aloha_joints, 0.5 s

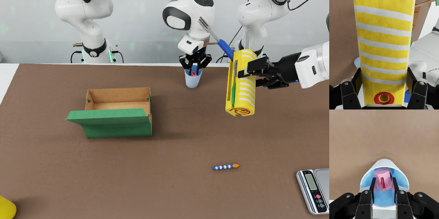R joints 10 10 52 -122 -10 128 65, 257 87 83, -1 0 -100, 8 -100 0, 29. L joints 18 10 -25 -90 -40 81 -1, 529 208 327, -32 -68 -66, 9 -71 70, 69. Camera 1064 -33 896, -59 -1 -81, -1 100 0
[0.308, 0.181, -0.440, -1.566, -0.703, 1.416, -0.015, 0.78, 0.183, 0.168, 0.903, -2.127, -0.166, 2.230, 1.129, 0.33]

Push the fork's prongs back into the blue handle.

[0.310, 0.174, -0.439, -1.578, -0.705, 1.421, -0.012, 0.33, 0.171, 0.123, 0.911, -2.117, -0.122, 2.194, 1.098, 0.33]
